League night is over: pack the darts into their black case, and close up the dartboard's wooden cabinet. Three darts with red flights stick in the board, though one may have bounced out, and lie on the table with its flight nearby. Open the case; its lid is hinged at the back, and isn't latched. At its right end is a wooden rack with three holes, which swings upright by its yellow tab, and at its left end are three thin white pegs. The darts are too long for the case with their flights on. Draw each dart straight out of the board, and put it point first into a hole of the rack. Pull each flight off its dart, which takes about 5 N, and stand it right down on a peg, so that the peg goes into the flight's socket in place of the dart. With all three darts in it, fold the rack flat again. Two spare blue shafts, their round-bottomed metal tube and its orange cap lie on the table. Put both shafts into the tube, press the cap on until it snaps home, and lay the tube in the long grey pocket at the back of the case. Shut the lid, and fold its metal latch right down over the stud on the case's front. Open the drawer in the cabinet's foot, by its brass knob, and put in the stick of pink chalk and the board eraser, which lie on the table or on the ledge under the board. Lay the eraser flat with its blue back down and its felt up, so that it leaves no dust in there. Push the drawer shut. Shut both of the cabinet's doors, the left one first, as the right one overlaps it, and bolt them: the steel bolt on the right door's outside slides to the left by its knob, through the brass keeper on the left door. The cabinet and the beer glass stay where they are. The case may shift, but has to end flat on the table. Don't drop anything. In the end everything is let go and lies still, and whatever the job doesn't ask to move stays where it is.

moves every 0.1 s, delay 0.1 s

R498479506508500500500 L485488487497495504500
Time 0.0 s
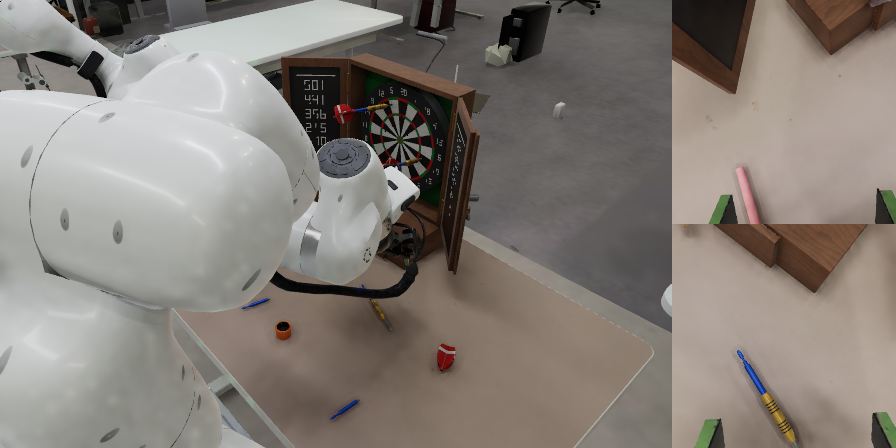C535 R523651434521586546598484486082e469540315 L455647513549585517518510402082e326541466

R497458513517500500500 L470477473494489509500
R495455511518500501500 L464473469494489510500
R495468507513500501500 L470482476496491508500
R498471509512500500500 L476493480495493506500
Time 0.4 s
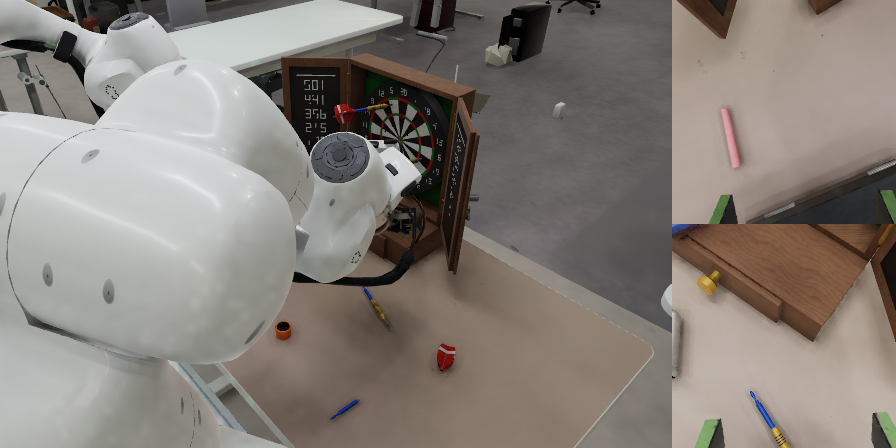C535 R522636438521575562598488482082e470540307 L444639503538591517530505405082e313544458

R498481506508500500500 L485495486497495504500
R498481504508500501500 L483490484497495504500
R498474507510500501500 L479493481496493506500
R496466510513500501500 L474489475496492507500
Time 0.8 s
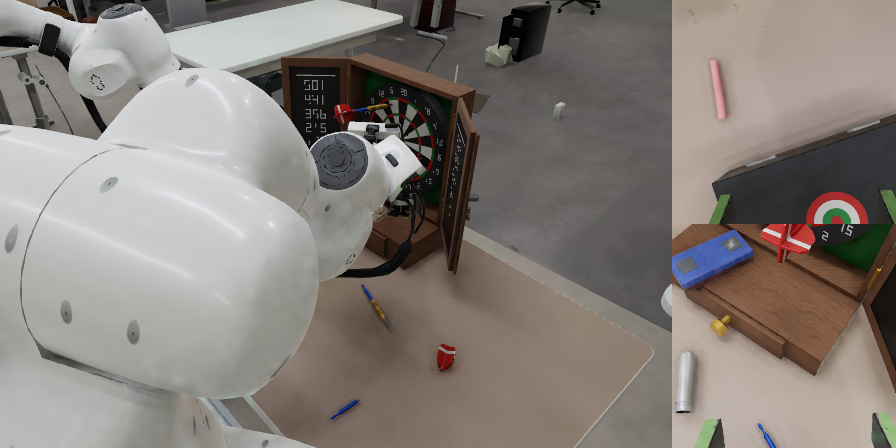C535 R522626442521566572597491480082e473541303 L436637496529595514538502408082e306547454

R497481505508500500500 L483491484497495504500
R498481505508500500500 L483494485497495504500
R498474507511500500500 L479495482496493506500
R497468509512500501500 L475490476496493506500
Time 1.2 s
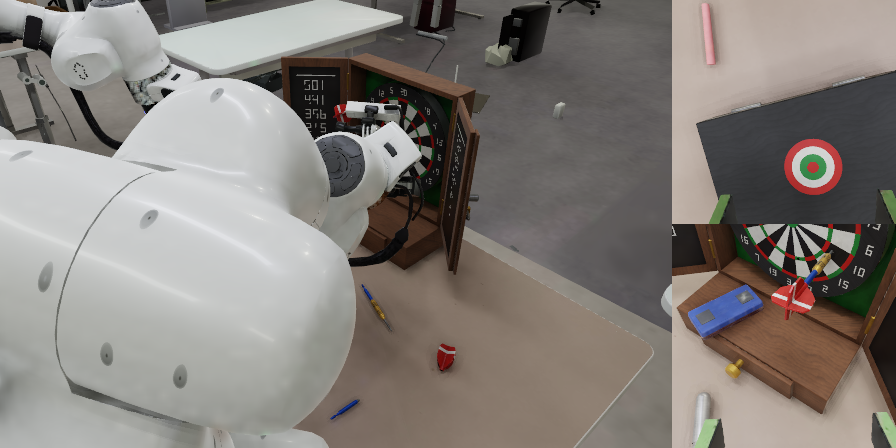C535 R521615445522555581597494478082e477542299 L428634489521597512547501412082e300551451

R498482505507500500500 L483492483497495504500
R499485505506500500500 L487497488497496503500
R499484505507500500500 L488498489497496504500
R498484505507500500500 L488495487498497503500
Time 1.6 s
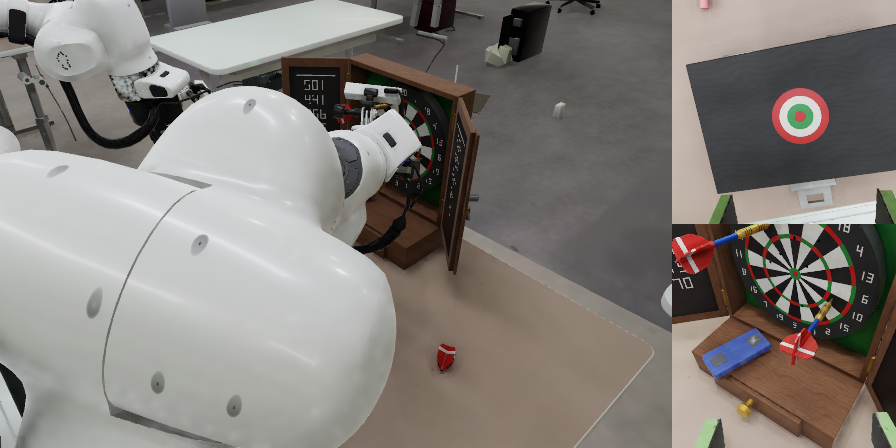C535 R520606447522545587597497477082e482543297 L420631482513599508553500415082e295554450

R499488503505500500500 L490495490499497502500
R499490503504500501500 L492498492499497502500
R500491502503500501500 L493499494499498502500
R499492502503500500500 L494498494499499501500
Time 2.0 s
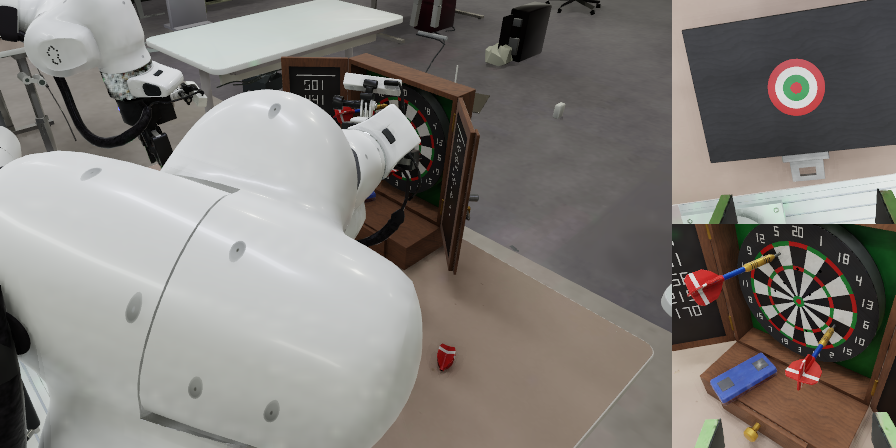C535 R520602449522539590597499477082e485543297 L417630478509599507557500418082e293555449

R499493502 L494498494499498501500
R499493502503500500500 L494498494
R500493502503500500500 L495498494499499501500
R499496501 L496498496
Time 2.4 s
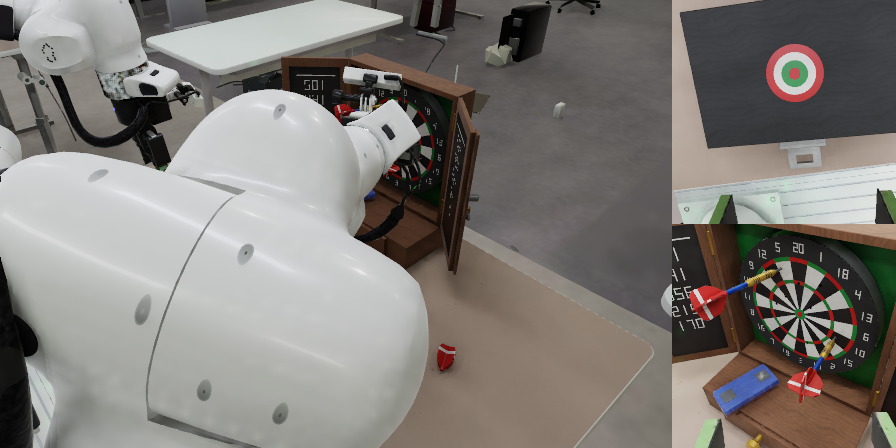C535 R519599450522535591597500477082e486543297 L414629476508600506558500419082e291556448

L498499499
hold
hold
hold
R498498509500504505460 L495514497498499503482
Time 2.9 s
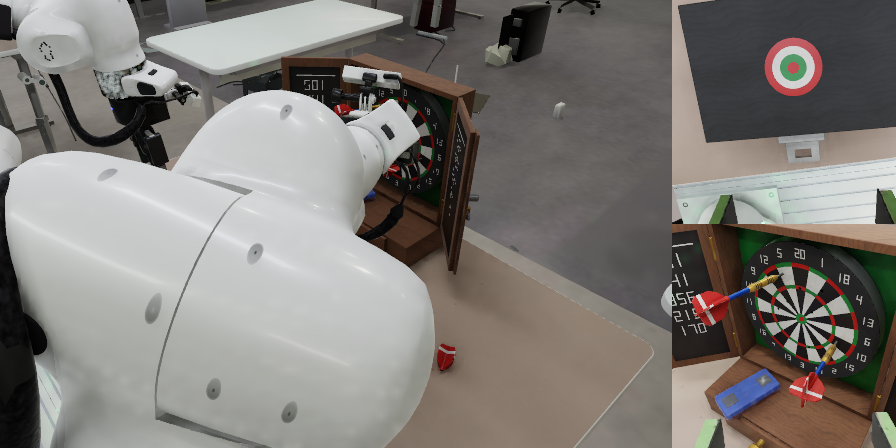C535 R519598450522534591597500477082e486543298 L414629475507600505559500419082e291557449

R496497519499508509460 L490528493496498505482
R495497525498509509460 L491533492496499505486
R495497525498509509460 L493530492497499504495
R496497522499509510469 L491530492497499505500
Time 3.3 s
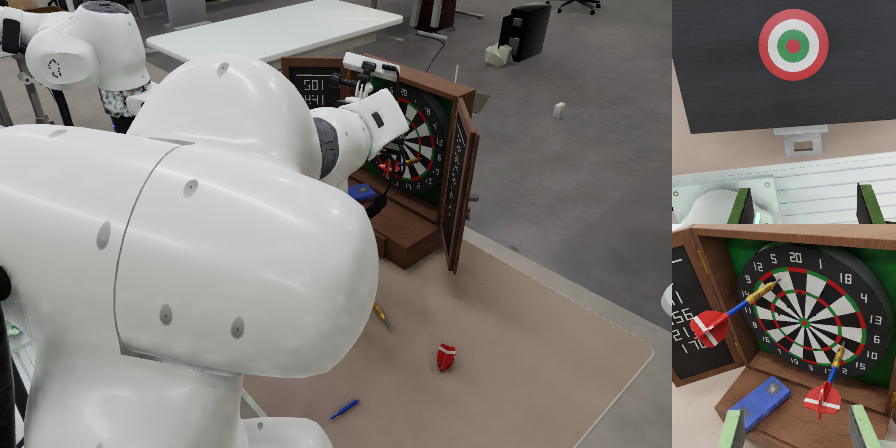C535 R518597457527538589594511467055e478541306 L410639473501600501560500420064e293555450

R495497521498508510478 L491530493496499504500
R496498523498508509488 L493531493497499503500
R495497523498509510500 L492531493497499503500
R494497521499508509500e451506527 L493531493497499504500
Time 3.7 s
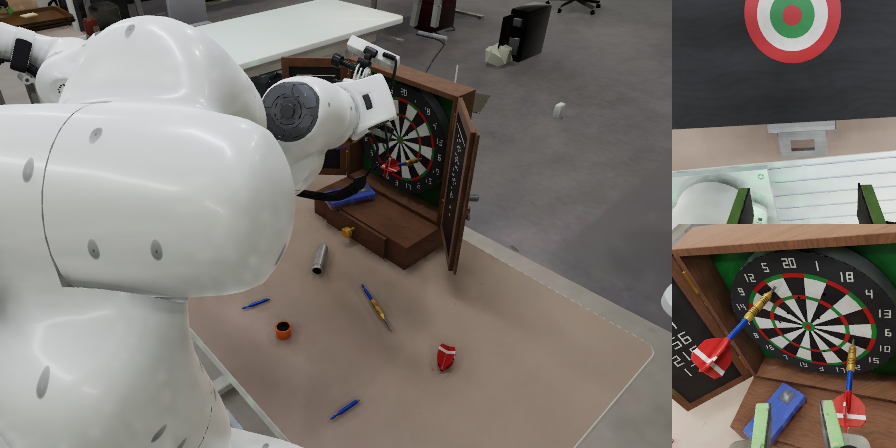C535 R516595465531543585587522456028e466540315 L405652470494600496561500421064e295553451

R495502517499506507500e460506522 L498517496
R494501520499507509500e456509524 L500518498
R494502518498506508500e463510521 L500512498
R494501522498509510500e458514525 L498524497
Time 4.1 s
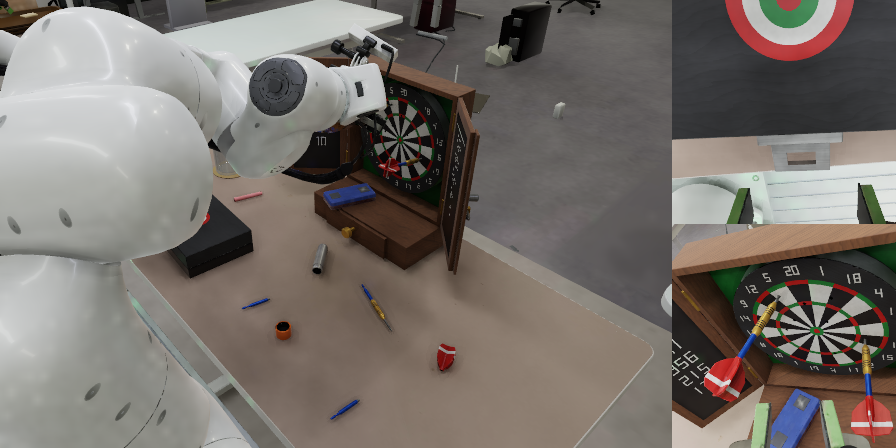C535 R515594471534546582581530450028e453542323 L404661469492599494562500422064e300551453

R495502518498508509500 L500519498
R493497525498509510500 L499522498
R493495529498511513500 L500520498
R497501536497512513500 L500512498500500500460
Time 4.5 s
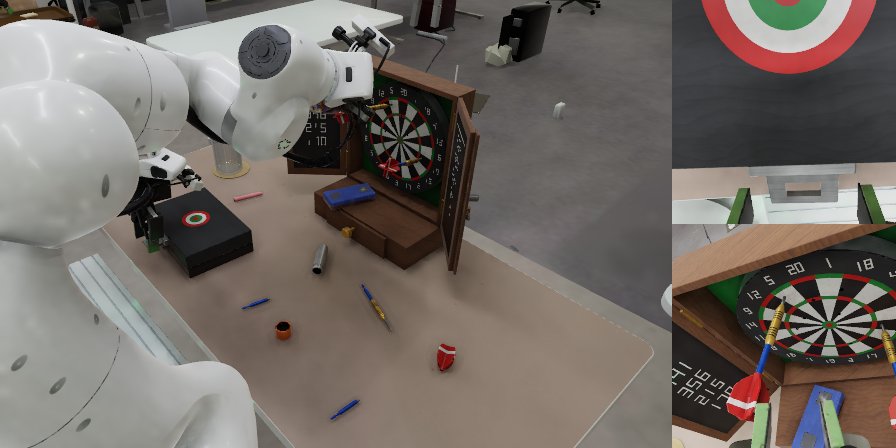C535 R512594479537554576568541439028e440548332 L403669469492599494562500422064e303549454

R498503535499511512500 L501505498500500500460
R502503526499507509500 L501499499500500500460
R506507519499504505500 L500499499500500500460e499501494
R506509515500502503500 L500500499500500500460e499502494
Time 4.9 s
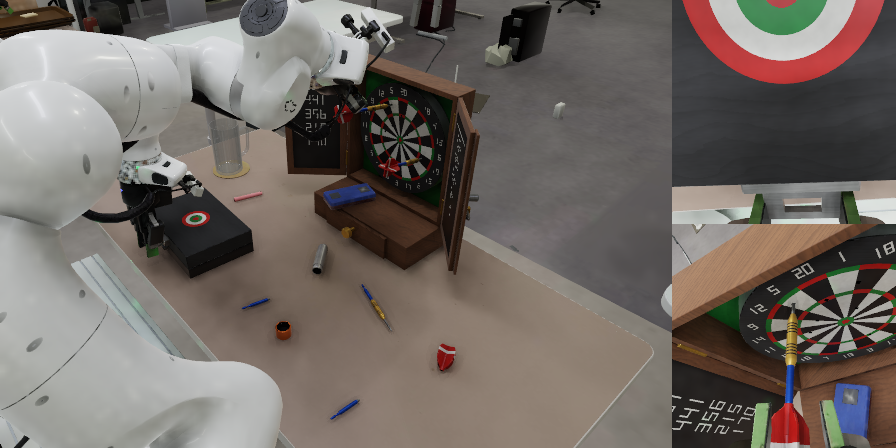C535 R512595491538561569552548429028e434555346 L403671468492599494562500422042e305548455

R507511514 L500500499500500500460
R505507512500501502500 L500500499500500500460
R502505510 L500500499500500500460
R503504508
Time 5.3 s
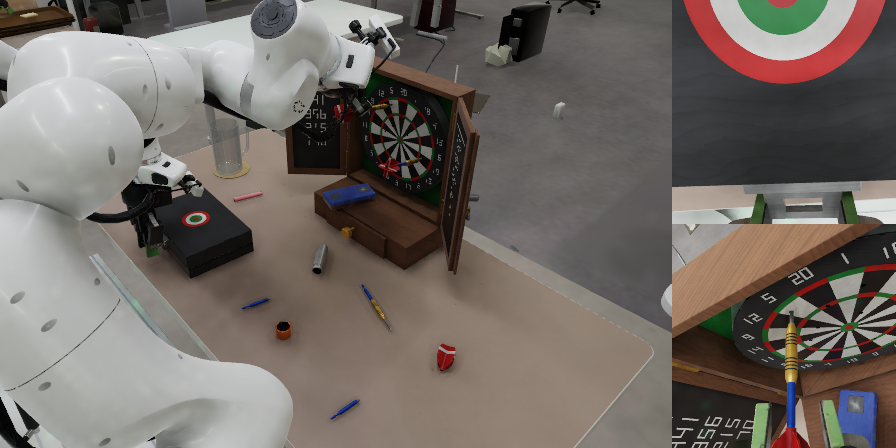C535 R515599496538562568549549428028e436556351 L403671468492599494562500422041e305548453

R503504507501501501500
R502504507
R502503507500501501500
R502503507
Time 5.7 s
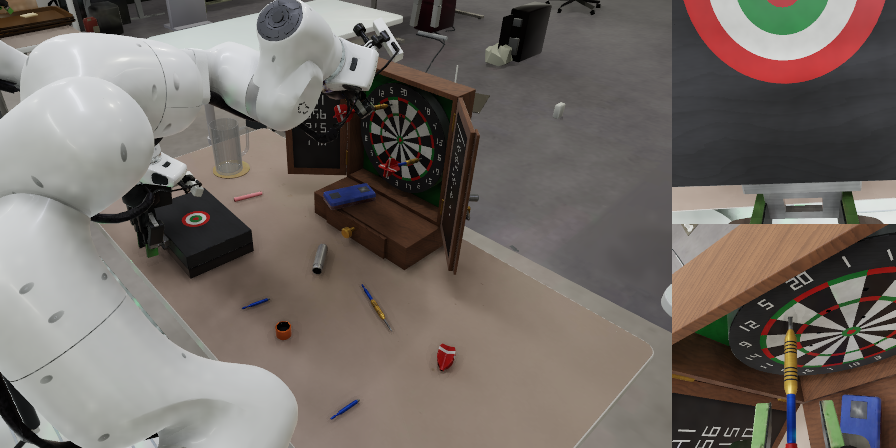C535 R517601498539563568548549427028e437557354 L403671468492599494562500422041e305548453

R501502505
R499501503
R498500502
R498499501
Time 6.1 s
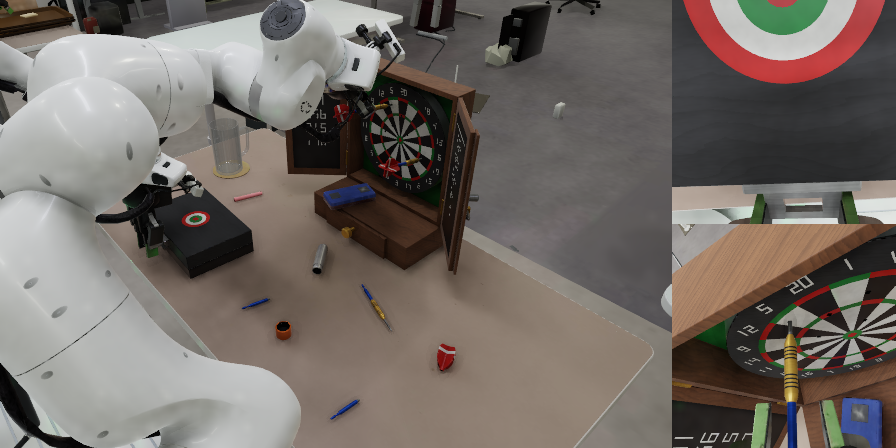C535 R518602499539563567547549427028e438558355 L403671468492599494562500422041e305548453

hold
hold
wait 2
R506509511499500503500 L502489502499500501490
R513518521497499505500 L503478503497500503490
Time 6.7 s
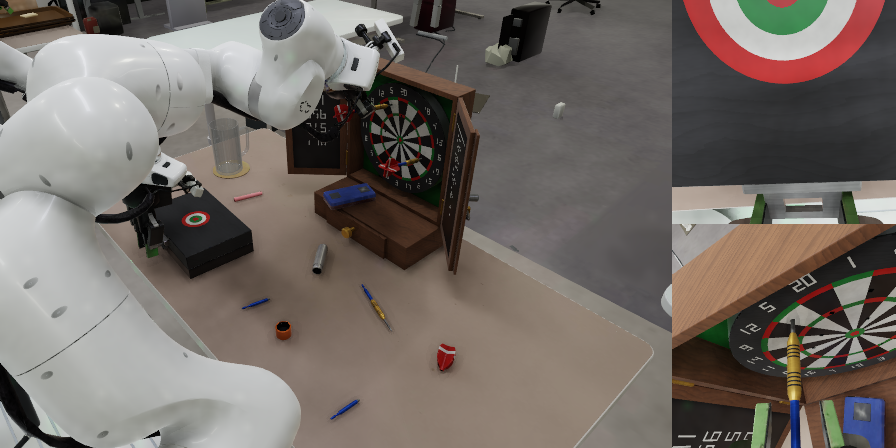C535 R517602500538563567547550427028e438558356 L403671468491599493562500422041e305548453

R515515520497499504500 L503478503498500503490
R508506512 L506476506498500503490
R497504507 L509473508497500504490
R500506506 L511467510496500505490
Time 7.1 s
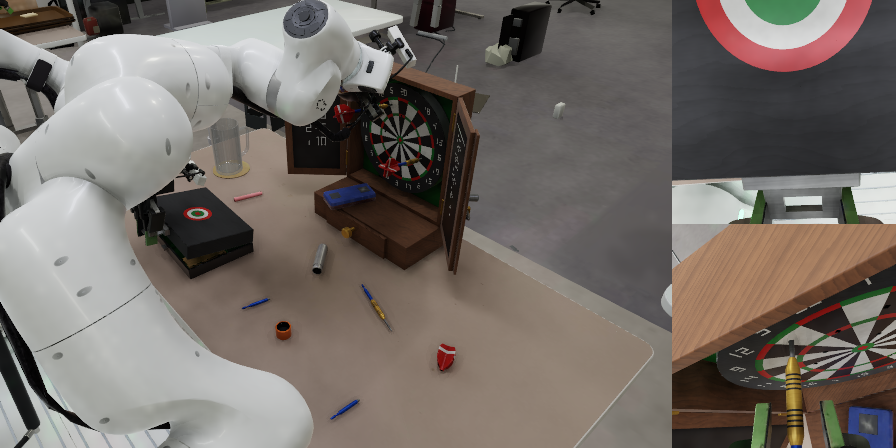C535 R521607506534567566545549426028e443560363 L404662469487599490562500421041e306548453

R504502504500500500472 L514469513496500506490
R501500502500500501472 L515473514497500505490
R499500500500500501475 L516474515497500505490
R500500500500500500485 L519475518497499505490
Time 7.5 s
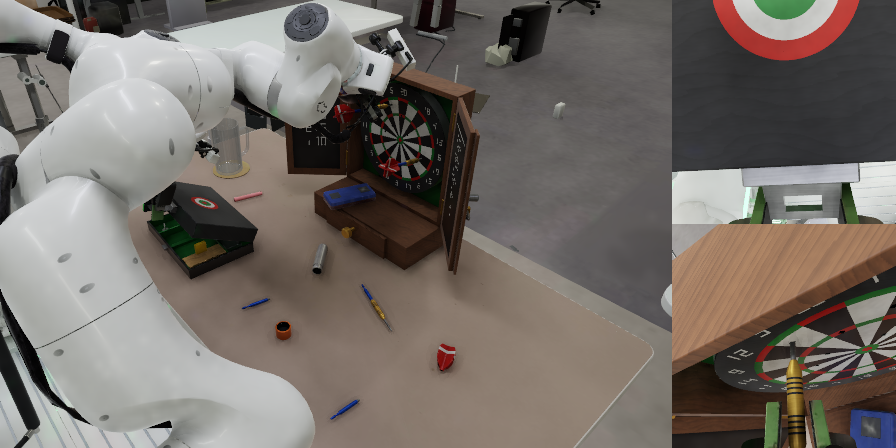C535 R522608507535567566545550426013e443561364 L409649472479596483561500421041e313545456

R500500500500500500490 L521477519497499505490
R500500500500500500490 L522479520497499505490
R500500500500500500490 L523483522497500505490
L524485523497500505490
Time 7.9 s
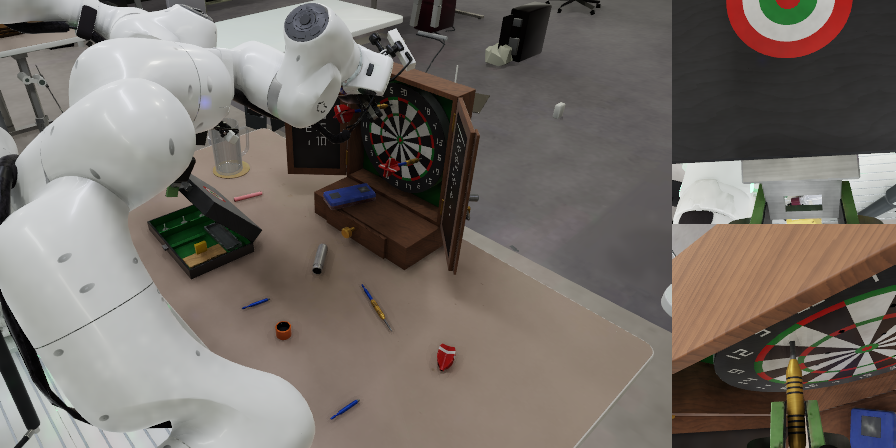C535 R522608507535567566545550426011e443561364 L417640478472593478561499421041e325542461

L525486523498499504490
L514494515499499502525
L504501507500499501525
R500498500498500503490 L500510504506499493525
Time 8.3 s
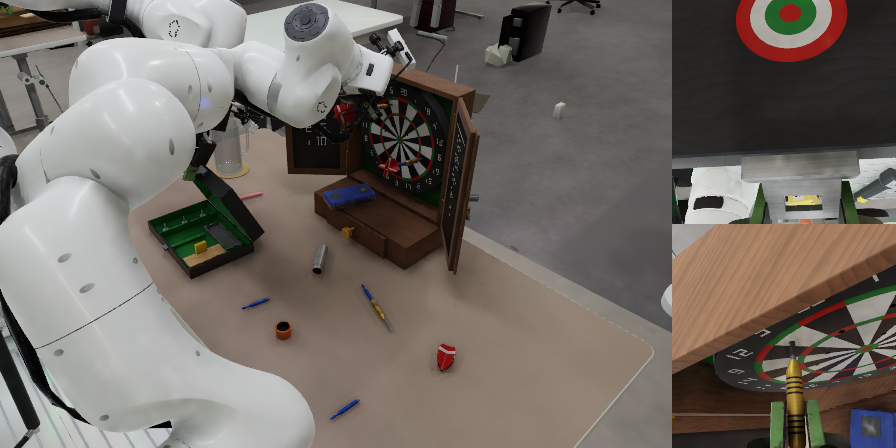C535 R522608507535567566545549426011e444561364 L424635484468591474561499421045e334541466

R500496500497500506490 L500515504511499487518
R494496496497500505490 L496518503514499484510
R488496492 L495519503513499485500
R489499493 L511510515511499487500
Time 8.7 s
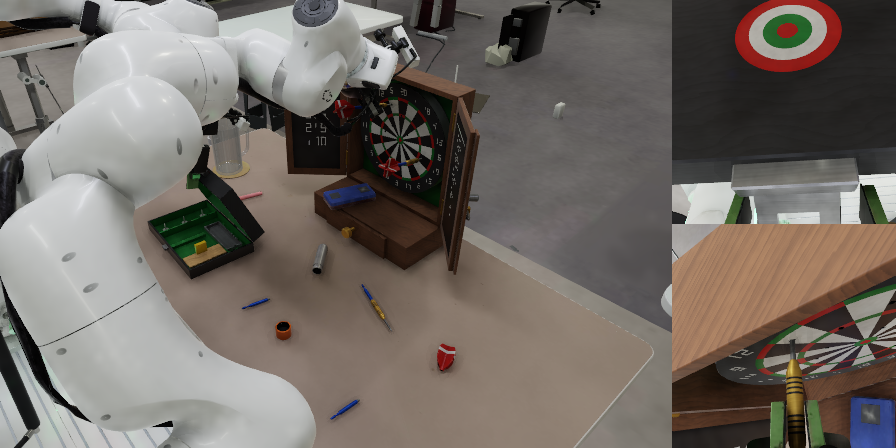C535 R521607506531571564542550424011e445560364 L424640483485598487561499421066e324542460

R496500497 L523499523510499489500
R503500499 L520494521506498494500
L519497520504499497500
L524498524503499498500
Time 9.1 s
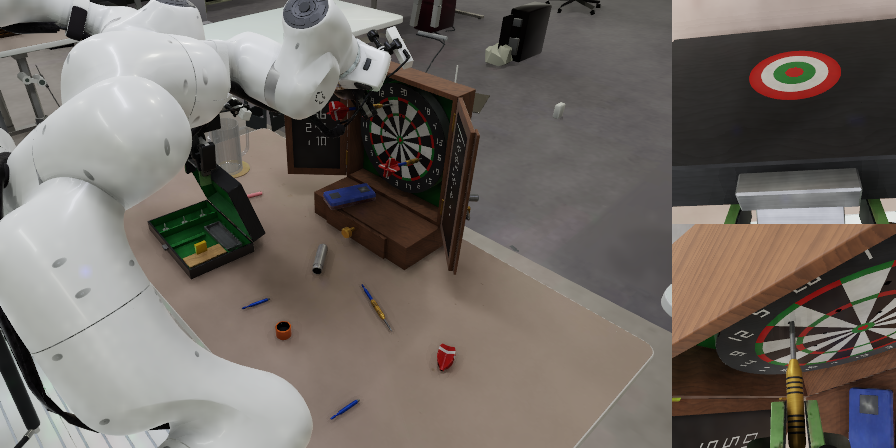C535 R519607505531571564542550424011e443560362 L430640489498600497561499421067e320543458

L522498521503499498500
L520501521
L522502523
L520502521
